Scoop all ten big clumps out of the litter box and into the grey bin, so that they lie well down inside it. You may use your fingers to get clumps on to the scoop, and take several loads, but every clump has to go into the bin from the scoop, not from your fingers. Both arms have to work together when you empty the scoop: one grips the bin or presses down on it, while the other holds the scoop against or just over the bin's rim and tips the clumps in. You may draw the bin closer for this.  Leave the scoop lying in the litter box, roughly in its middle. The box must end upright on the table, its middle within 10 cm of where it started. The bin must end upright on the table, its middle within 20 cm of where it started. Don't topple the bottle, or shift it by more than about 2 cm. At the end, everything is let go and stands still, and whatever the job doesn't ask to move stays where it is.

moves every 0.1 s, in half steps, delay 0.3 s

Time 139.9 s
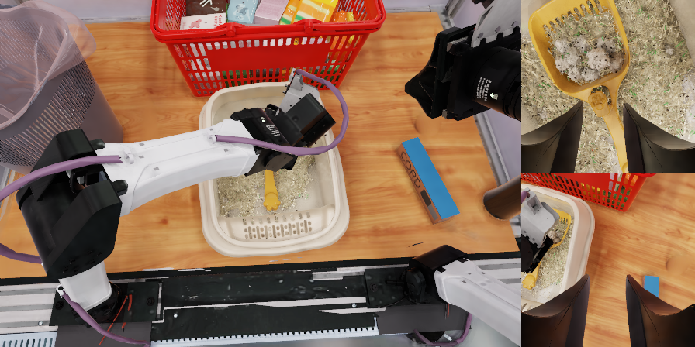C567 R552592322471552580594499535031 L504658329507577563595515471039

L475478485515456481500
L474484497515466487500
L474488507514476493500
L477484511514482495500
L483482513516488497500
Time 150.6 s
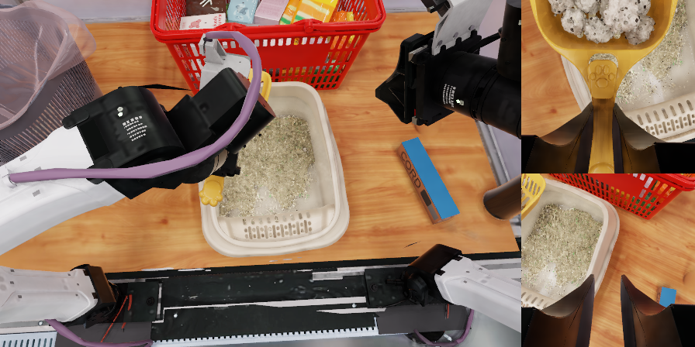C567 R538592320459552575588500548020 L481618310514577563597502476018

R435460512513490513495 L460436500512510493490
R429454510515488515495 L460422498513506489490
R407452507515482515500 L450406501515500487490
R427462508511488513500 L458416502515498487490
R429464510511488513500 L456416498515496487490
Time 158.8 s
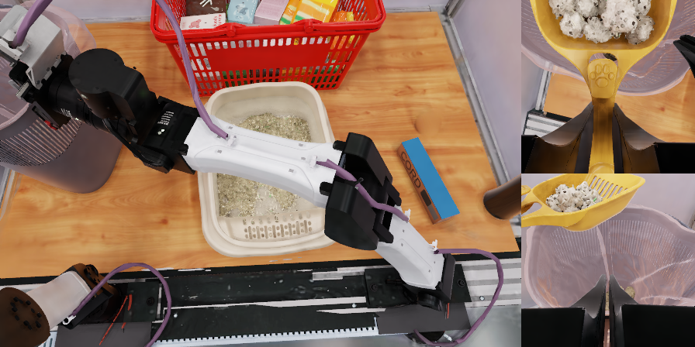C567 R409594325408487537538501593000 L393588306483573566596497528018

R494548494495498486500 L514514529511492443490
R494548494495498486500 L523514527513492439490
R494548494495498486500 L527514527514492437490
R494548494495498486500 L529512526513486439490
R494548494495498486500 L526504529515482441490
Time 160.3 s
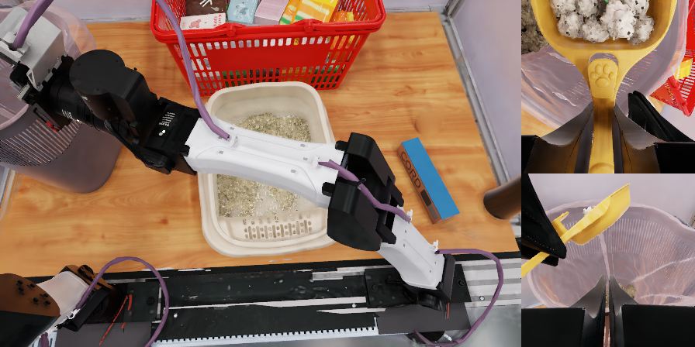C567 R409595325408488537538500593000 L396595319508559581543425551018

R492546496495498488500 L503460520542480458490
R492546496495498488500 L503458520542482458490
R492546496495498488500 L501454518540482458490
R492546496495498488500 L497452514538480458490
R492546496495498488500 L489446509532478458490
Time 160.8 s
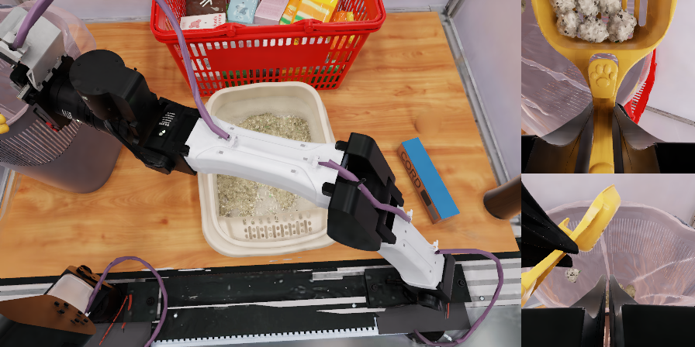C567 R409595325408488537538500593000 L397595321505542591512409541018

R492546496495498488500 L484442505526476457490
R492546496495498488500 L480442503520474455490
R492546496495498488500 L478448501517474453490
R492546496495498488500 L476456499513472451490
R492546496495498488500 L472462498511470451490
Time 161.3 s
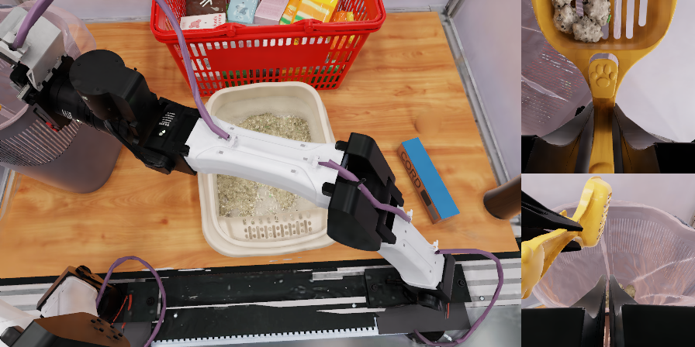C567 R409595325408488537538500593000 L396589322499527596485405526018

R492546496495498488500 L472470498508472456490
R492546496495498488500 L474476499508474462490
R492546496495498488500 L478486499505480474490
R492546496495498488500 L482494499503486484490
R492546496495498488500 L486500501500492492490
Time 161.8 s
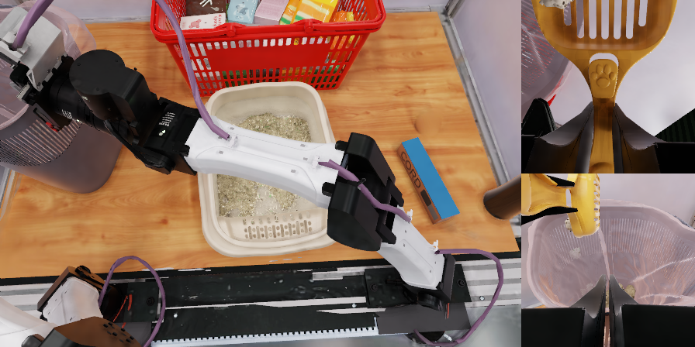C567 R409595325408488537538500593000 L394582322491520598458411515018

R492546496495498488500 L488504501500494496490
R492546496495498488500 L488504501
R492546496495498488500 L490504501
R496524494495498488500 L492506502498500506490
R498502494495498488500 L496508502497504512490
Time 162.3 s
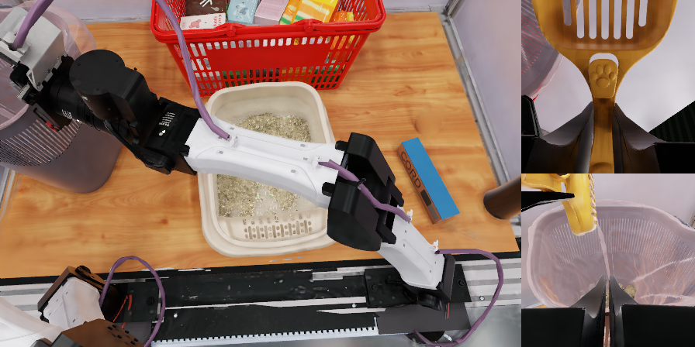C567 R409595325408488537538500593000 L392580322488520597450414511018

R509472490495498488500 L500510504495510522490
R517444487497498490500 L504512504494516528490
R521424487 L506512504494518532490
R543410480 L512508503494520534490
R564394473503500510500 L516504501494522538490
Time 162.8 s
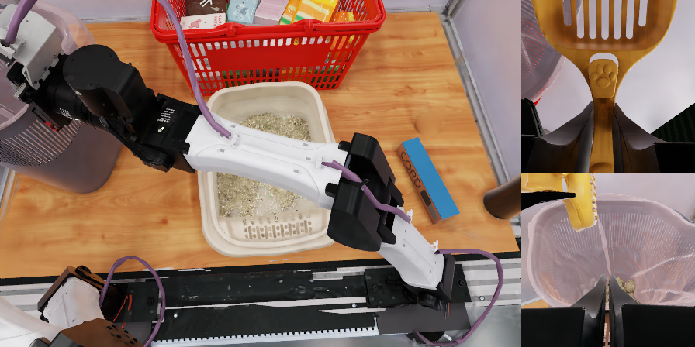C567 R410595324407494537537500593000 L392581322488520597453412512018

R578384470505500516500 L516500499494522538490
R592378469507500518500 L518500499494524538490
R596378473507502520500 L518502499494524538490
R598388475507504520500 L520506499492526536490
R601398488505506518500 L520502497492526536490
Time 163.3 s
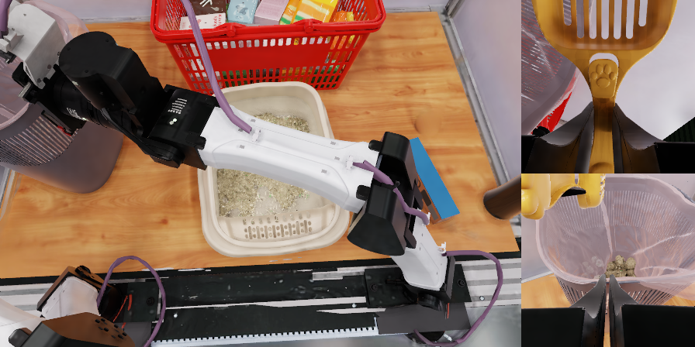C567 R417594321407506537537500593000 L393583323495522597472406520018

R602408502503510514500 L520500495490526536490
R604418512501514510500 L520498493490524536490
R575424514501512512500 L518498493493520526490
R579434526500516508500 L519498489491520526490
R584444533498518506500 L519498487489522525490
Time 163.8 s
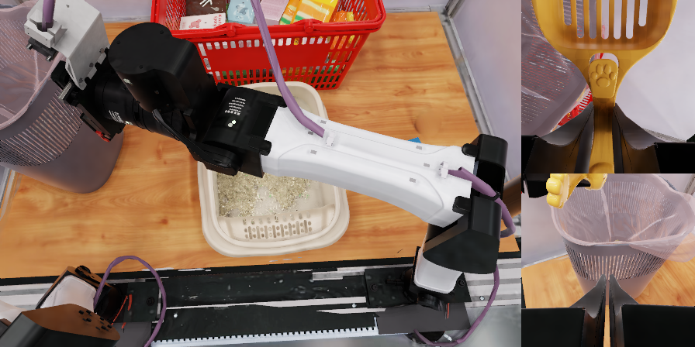C567 R436587314407510537537500593000 L395584323501527596496404527018

R598454533496520500500 L519492487486524527490
R581448528498518506500 L519494487491520522490
R583438527500518508500 L519498485489520521490
R587442525500518506500 L521500483487522521490
R599454527496520502500 L519494483487524525490
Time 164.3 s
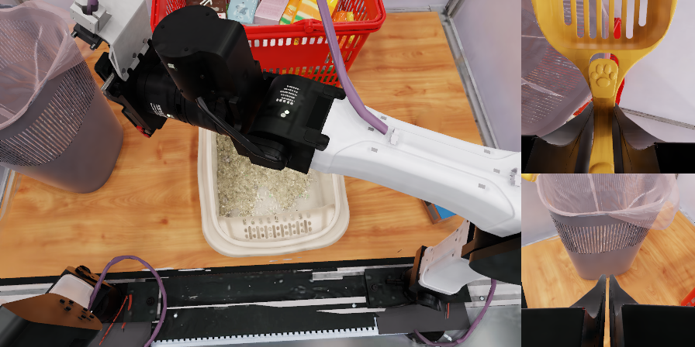C567 R451587316411519542543500590000 L396582322505533594514406532018

R579450528498518506500 L517496487489520519490
R581450526500518506500 L521502485489520519490
R581454524498518502500 L523504483489520521490
R595462527496520498500 L521500483489522525490
R577458526500518504500 L517500487489516521490
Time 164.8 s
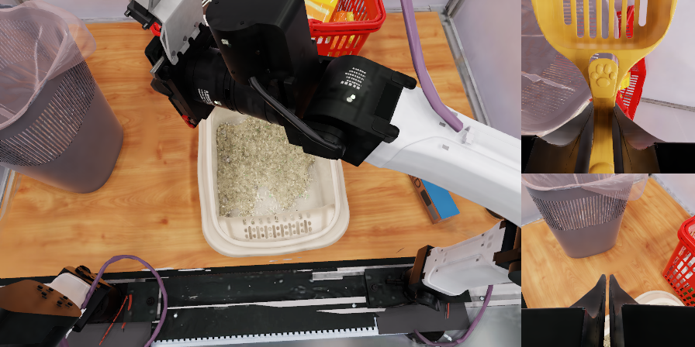C567 R464585318416526547548500588000 L397581320508538592528411535018

R579450524500518506514 L521502487493518522490
R581450522502518504507 L525506485495520522490
R593458525498520502506 L529504486499524524490
R573454522502516504500 L523500489499520520490
R573452516504518508507 L527498489501522520490
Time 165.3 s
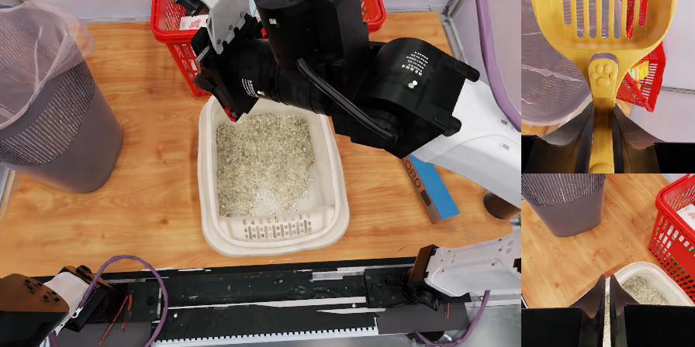C567 R478586319422536551554500584005 L399580318511543589544417535018

R575454512503520510508 L531496490503524522490
R589456515504526508506 L535496488505526524490
R573456518505524510500 L529496490505522518490
R573462518505526510508 L531494488505522520490
R575472518503528510508 L537490486507524522490
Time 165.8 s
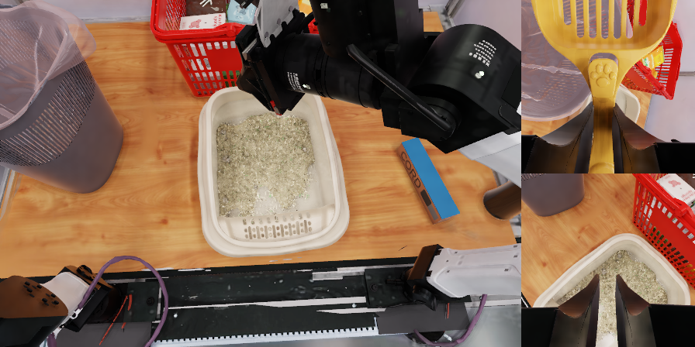C567 R493587320429544555561499579012 L403580317515545588558423529018

R589480521502532508506 L543486484509530527490
R571470520505528510500 L539486486509524521490
R571464518507528510508 L537486484509524521490
R573468516505528510508 L539490484509526521490
R589476519504532508506 L543490484509530523490
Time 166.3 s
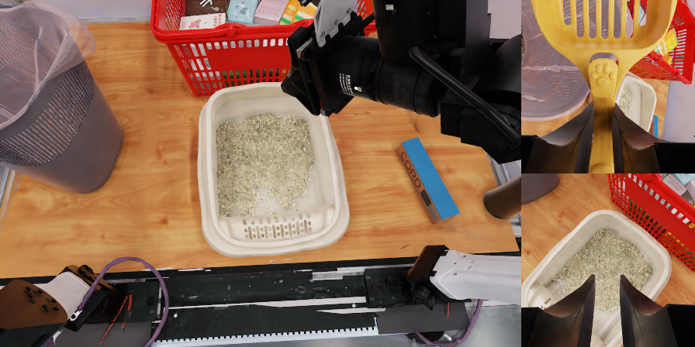C567 R510588320439549563572499570020 L406580316520545587571433519018

R569474520506528508500 L539488486507526518490
R571472516506526508509 L539486486509526519490
R571474516506526508509 L541486484509526521490
R587480519506532506506 L545488484509530523490
R565476514508524508500 L539488486507524518490
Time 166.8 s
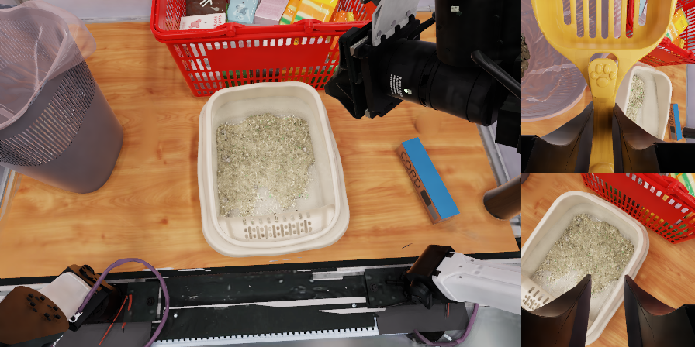C567 R523588320448551569580499561029 L410580315523545586580441509018

R563474512508522508506 L539490484507524518490
R567474514508522506506 L541494484505524520490
R583480517506526504505 L545496484505526524490
R571480512506522504500 L565502486500526528490
R558478509508516504500 L579508486494522530490
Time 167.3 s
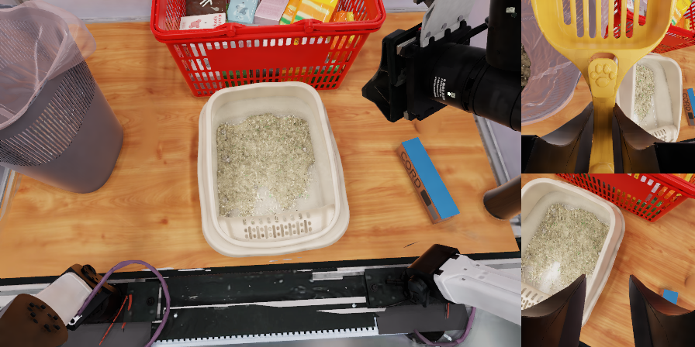C567 R538590320460554574588499548039 L415579313529545585587451496018

R538476510510510503500 L577510488492518528490
R519474515512504503500 L566516496491506526490
R505470516514502505500 L554524507487496523490
R499468518514500505500 L553528515485492523490
R499468520514500505500 L535524518487488519490
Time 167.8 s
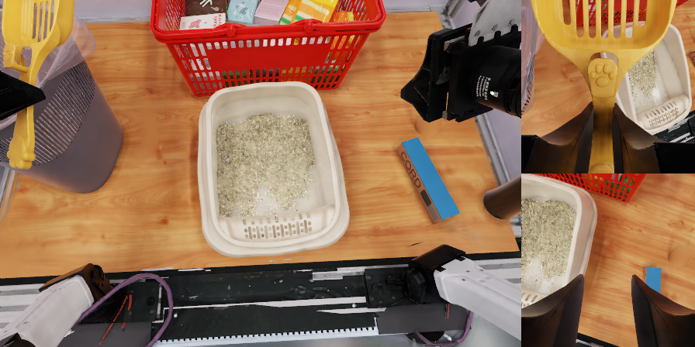C567 R552592320472558577594500534042 L433579309541551576591467473018

R499466520516502505500 L521520523491482518490
R499464522516502507500 L515516525493482516490
R499462522518502507500 L521510521495486514490
R499464522518502507500 L523504517497490512490
R499462522518502507500 L515498519499488510490
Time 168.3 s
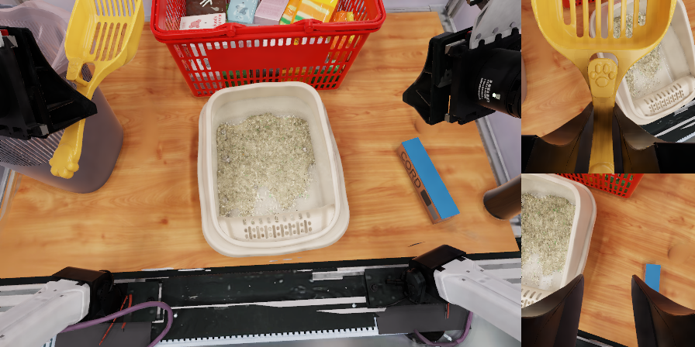C567 R552592319472559576594500535042 L445584309539561569592476470018

R499464522518502505500 L509492515502490508490
R501462524518502505500 L507492510502492506490
R501462524518504505500 L508494508502494506490
R499462524518504507500 L510496507500494506490
R499462524518504507500 L512496505500496506490
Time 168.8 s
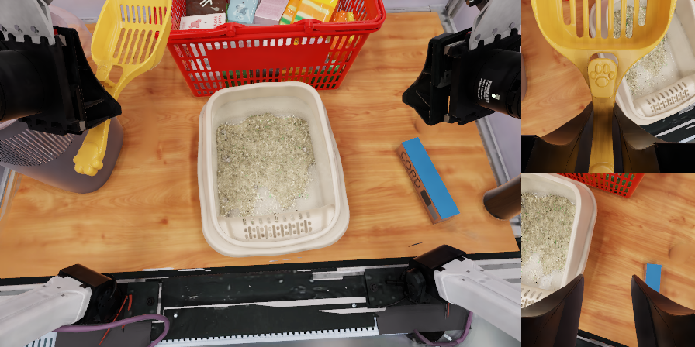C567 R552592319471559576593500536042 L451586310535566567594481471018

R499462524518504507500 L506496504500494506490
R501462524518504507500 L498496504500494504490
R501462524518504507500 L494496504500494504490
R499462522518502507500 L492496502500494504490
R497462522518502507500 L494496502
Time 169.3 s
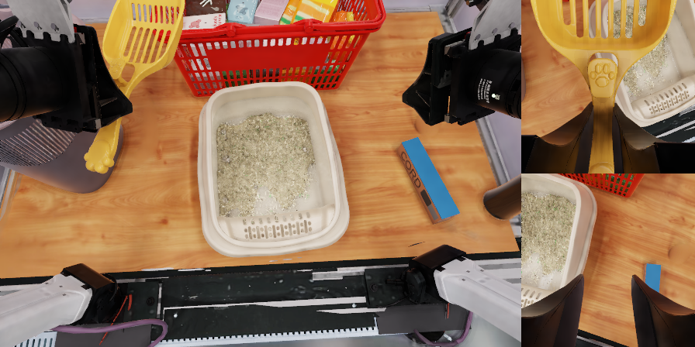C567 R552592319471559576593500536042 L454586311533567566594483470018

R497462522518502507500 L494496502
R497462522518502507500 L494496502
R497462522518502507500 L494496502
R497462522518502507500 L494496500
R497462522518502507500 L494496502
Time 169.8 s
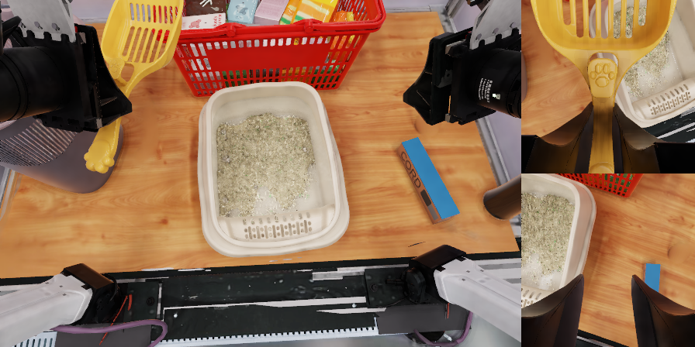C567 R552592319472559576594500535042 L454586311532567567594484471018

R497464520516502505500 L494496500
R497468516514502505500 L494496500
R497474512510500505500 L494496502
R500478508508500502500 L494496502
R500478508508500502500 L496496502
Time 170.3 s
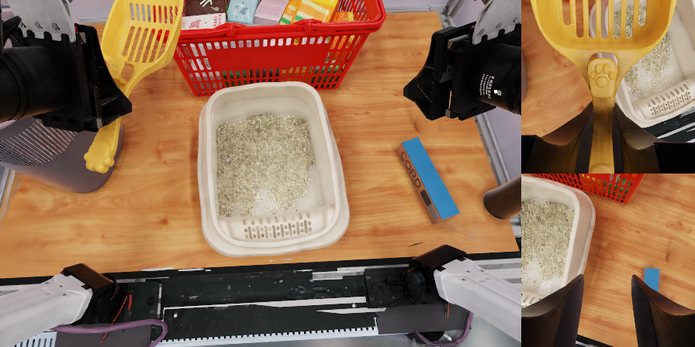C567 R552591321471556578594500535042 L454586311532567567594484471018

R498480506508500502500 L496494500
R498478506508500502500 L494496502
R498480506508500502500 L496496500
R498480506508500502500 L496496502
R498480506508500502500 L494496502
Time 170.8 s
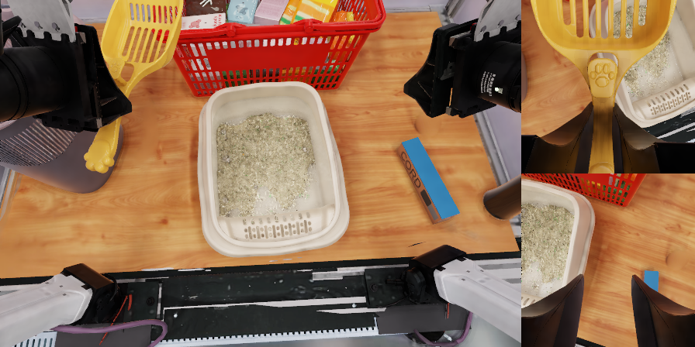C567 R552590321472555578594500534042 L454586311532567567594484471018

R498482506506500502500 L494496502
R498482504506500502500 L496496500
R498482504506500502500 L496496500
R498482504506500502500 L494496502
R498482504506500502500 L494496502
R498482504506500502500 L494496502
R500482504506500502500 L508510500
R500484504 L522524501500498506490
R500492502 L542546500497498510490
L554562505499496512490
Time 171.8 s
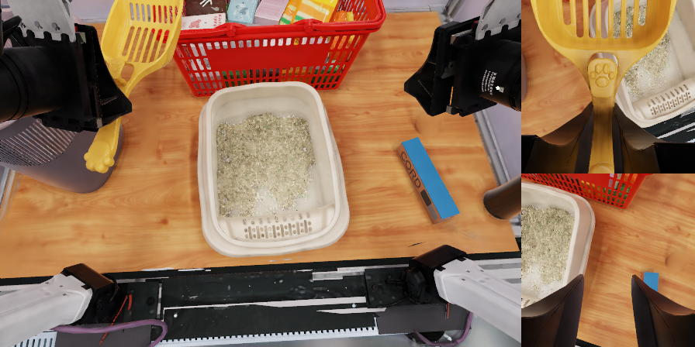C567 R552589321471553579594500534042 L454586311532567567595484472018

L555566511501492512490
L557564517503488510490
L557562523505486510490
L561564523505488510490
L541544522508488508490
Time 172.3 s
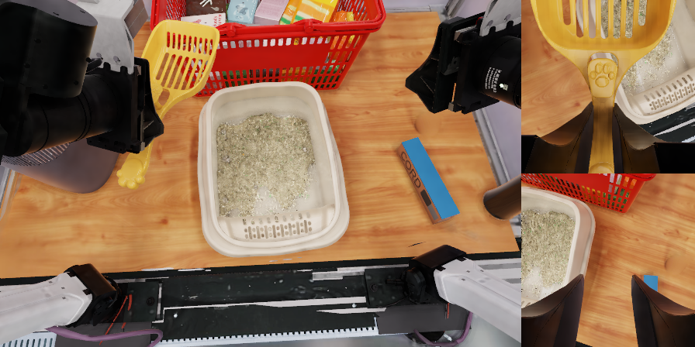C567 R552588322471552580594500534042 L463596308530572563594489467018

L541544520506488506490
L545546519508486506490
L557560515506486508490
L565572516501480510490
L565572518500474508490
